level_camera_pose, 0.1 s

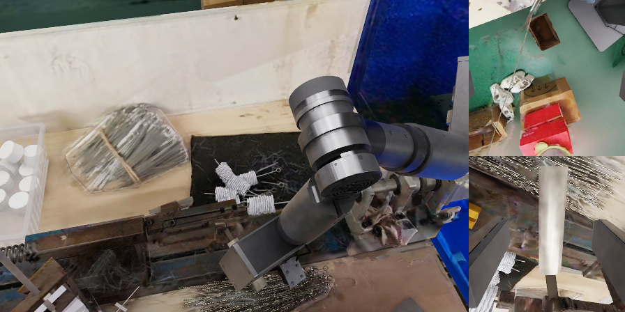R 36 602 297, -22 96 20, -80 -6 -60, 45. L -304 320 70, 9 100 -4, 99 -9 -12, 80. Camera 767, 0 77 64, 100 0 0
R509651324478596520420494440045 L424580268509600496599491488080

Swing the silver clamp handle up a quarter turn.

R508654325479596518420493441044
